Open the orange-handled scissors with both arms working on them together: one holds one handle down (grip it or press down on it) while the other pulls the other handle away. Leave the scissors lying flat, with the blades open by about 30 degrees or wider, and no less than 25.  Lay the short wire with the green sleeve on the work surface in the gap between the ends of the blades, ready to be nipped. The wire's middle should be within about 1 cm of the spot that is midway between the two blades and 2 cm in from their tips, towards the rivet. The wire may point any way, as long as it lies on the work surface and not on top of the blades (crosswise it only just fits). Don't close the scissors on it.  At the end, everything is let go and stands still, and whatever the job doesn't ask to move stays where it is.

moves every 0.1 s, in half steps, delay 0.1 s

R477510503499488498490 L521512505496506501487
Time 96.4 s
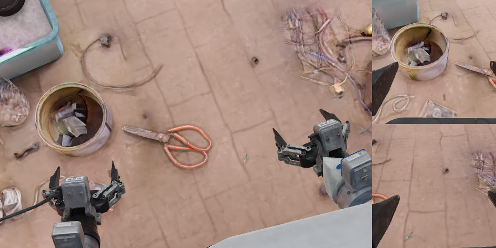C578 R558751307471562573593500537102e617670177 L457749286492560580600500510102e469671141

R452522505496474493490 L543524508494512501487
R426536510494460488476 L568538516489518502469e457526525
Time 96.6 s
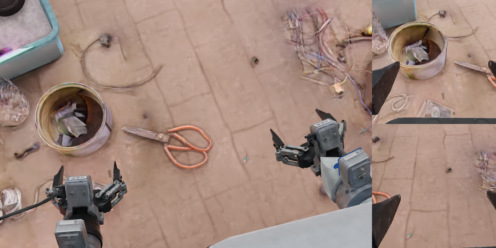C578 R555753307468563571591499542097e619671179 L460750286494561579600501507095e468672141

R411542512493452486481 L584550517485522503476e451536536
R407548513493450486471 L592550521487526503462
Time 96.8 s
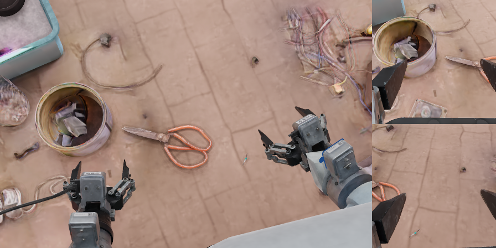C578 R547757307460567563583496556083e623676187 L467755287498565576600502501078e465675144

R406548515493450486480 L590552519487526501474
R409554514491450486471 L584558517485524501462
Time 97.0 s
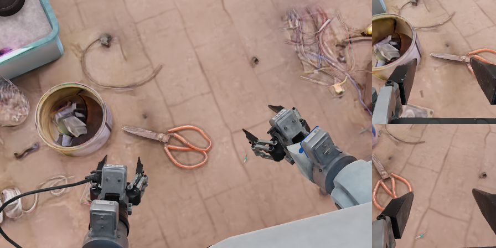C578 R538761308453570553571494570067e626682199 L476760289504568573600503491057e461679149

R411556514493450486480 L584560519485524503474
R414560515493450486471 L580564518487524503466
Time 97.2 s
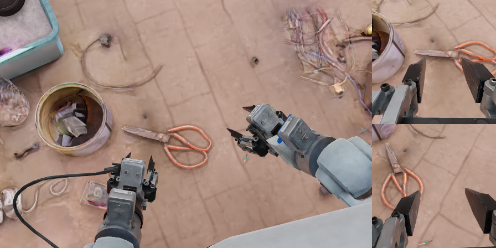C578 R528767309448574542557494582051e626688213 L484766291510572569598503483036e460684154

R419566512491450486479e475538652 L580568516487524501477e480548567
R427572516491450484485 L571578512485524503480e479546573
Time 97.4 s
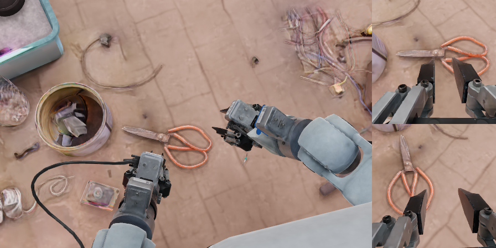C578 R519773310444578530541494591034e625692227 L492772293515575564597503474015e459689160

R433580515494450482494 L565580513485524503492
R446582510493454486500 L549582509485522503500
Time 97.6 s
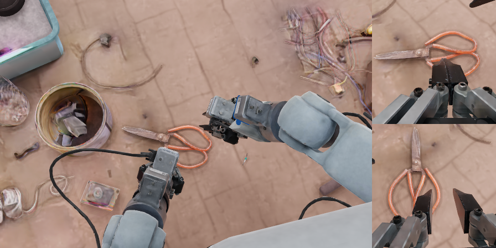C578 R511780311445581518523495597025e620695242 L499779294519578559594502466000e457693167

R461580507493458488500 L537580507487520503500
R486568507494470488500 L518566502491516504500
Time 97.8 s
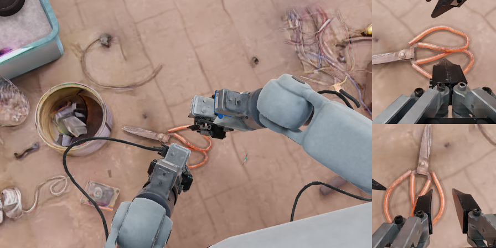C578 R505787311446584506507497600024e614696254 L504787295523581553591501459000e456697174

R496552507496478491500 L508550500493512503500
R503532503497488493500 L502526499496506501500
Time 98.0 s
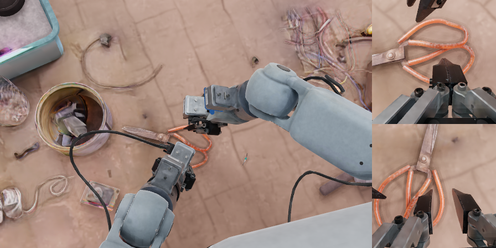C578 R504793312448585500497498600024e610697261 L506793295525583550589501454000e455699178

R503512503 L498510500
hold
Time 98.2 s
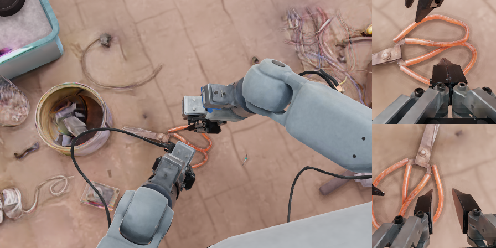C578 R504795312450586498494499600024e608697263 L506795295526584549588501453000e455699180

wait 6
R500506500502502500500 L500506498
R500510498502504500500 L500512498
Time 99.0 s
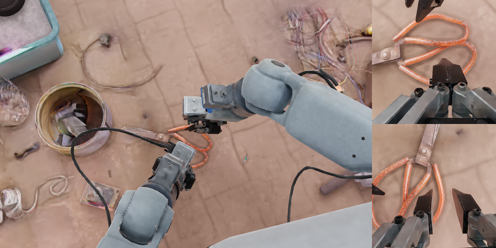C578 R504796312450587498493499600024e608697263 L506796295526584548588500453000e455699180

R501514494 L502514499
R503516497 L504514501
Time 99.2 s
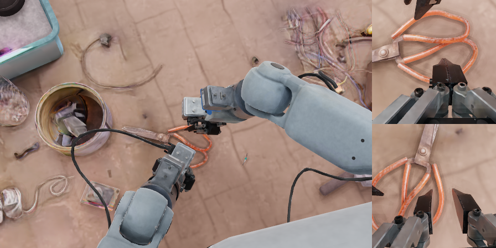C578 R504797312450587499494498600024e608697262 L506797295526584548588500453000e455699180

R502516500 L503514503
R502516500 L501512502
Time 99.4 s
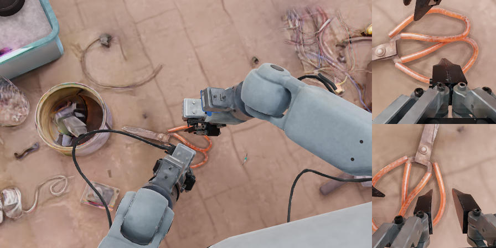C578 R504798312450587499495498600024e607697262 L506799295526584548588500452000e455700181

R502516499 L500512502
R502516500 L501512502e491502512
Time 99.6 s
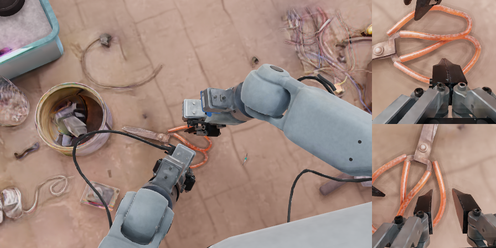C578 R504799312450587499495498600024e606698262 L506800295526584548588500452000e455700181

R502512499 L501510502e489502512
R502512500 L500510502
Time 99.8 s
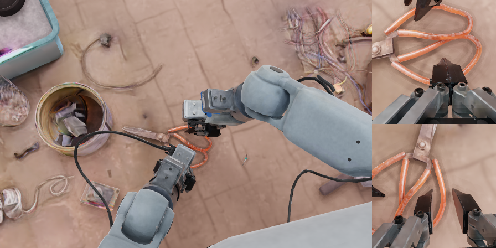C578 R504801312450587499495499600024e606698262 L507801295526584548588500453000e454700182

R500514500 L500510500
R500514500 L500512500
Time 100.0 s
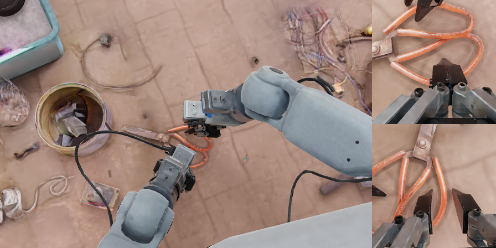C578 R504801312450586499495498600024e606698262 L506802295526584548588500452000e454700183

R500500500 L500500500
R500500500500500500500 L500500500500500500500
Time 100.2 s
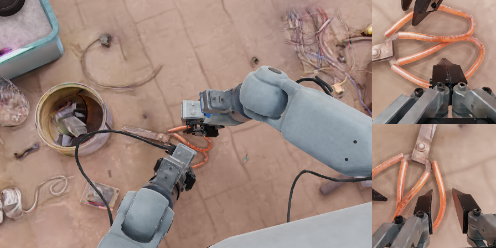C578 R503801312449586499495498600024e605698262 L507802296526583549588501452000e454700183

hold
hold
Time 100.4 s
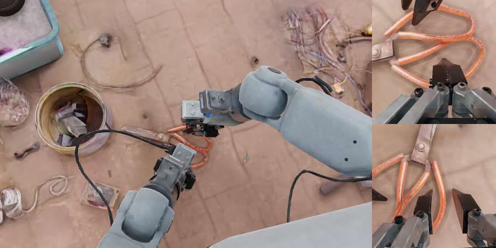C578 R503801312449586499495498600024e605698262 L507802296526583549588501452000e454700183

hold
hold
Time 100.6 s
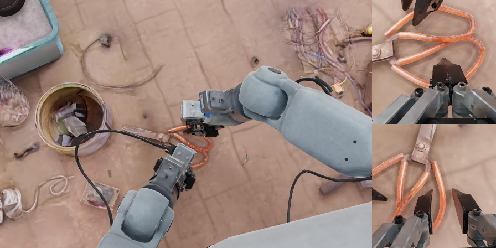C578 R503801312449586499495498600024e605698262 L507802296526583549588501452000e454700183

R500500500500500500476 L499500494
R500500500500500500476 L498498489
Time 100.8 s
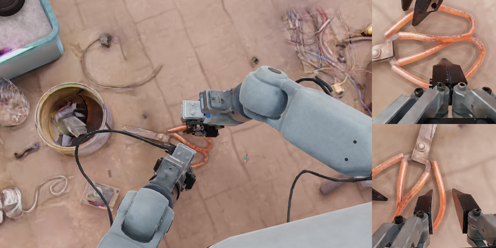C578 R503801312449586499495498600019e605698262 L507802296526583549588501452000e454700183

R500500500500500500486 L494498480
R500500500500500500495 L491498475498498500500
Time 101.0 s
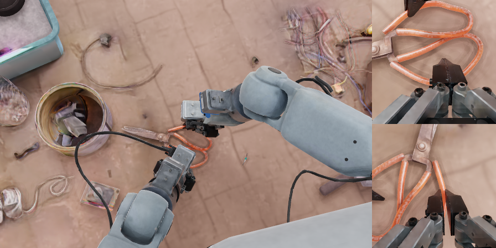C578 R503802312449586499495498600006e605698262 L506802294526583549588501452000e453700182

R500500500500500500495 L478500472
R502500500500500500495 L468500470
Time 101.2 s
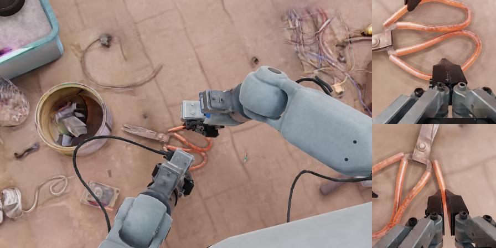C578 R503802312449586499494498600006e605698262 L505801292526583549588500453000e452699180

L457502472
L454500475
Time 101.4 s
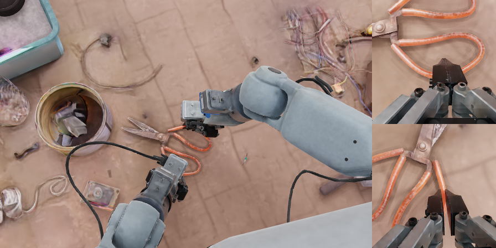C578 R503801312449586499494498600006e605698262 L501802289526584549588500453000e450697178

L453500483
L454500487
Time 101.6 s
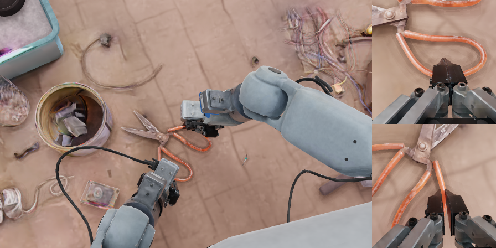C578 R503801312449586499494498600006e605698262 L497802287526584548588500453000e447695176

L466498494
L478500497
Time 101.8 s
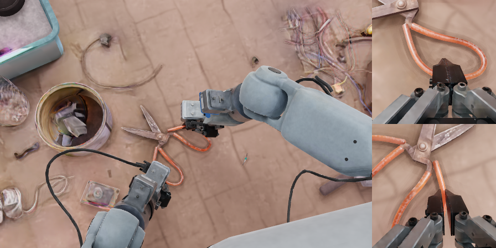C578 R503801312449586499494498600006e605698262 L493802286526584548588500453000e445694175

L492498498
L496500499
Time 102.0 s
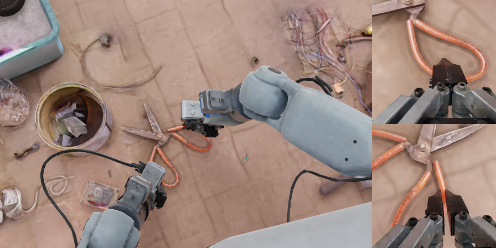C578 R503801312449586499494498600006e605698262 L491802286526584548588500453000e444694175

hold
hold
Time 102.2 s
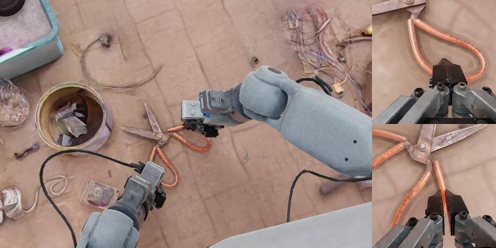C578 R503801312449586499494498600006e605698262 L491802286526584548588500453000e444694175

R502500500500500500515 L500496502
R502500500500500500515 L500492502
R500484500500500500512 L497476495
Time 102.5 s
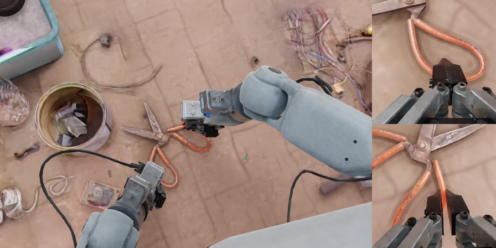C578 R503801312449586499494498600011e605698262 L491802286526584548588500453000e444693175

R496464499 L493460488
R506462491500486502500 L495448495
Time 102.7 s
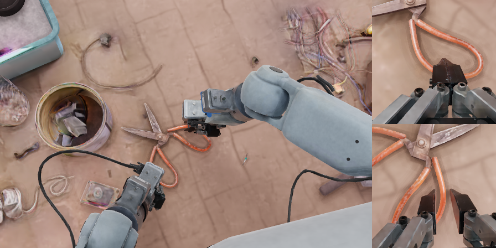C578 R504800312450587499495498600019e606698262 L490799285526584548588500453000e443692173

R516470483500474502500 L498442508
R538480478502462499500 L497424514
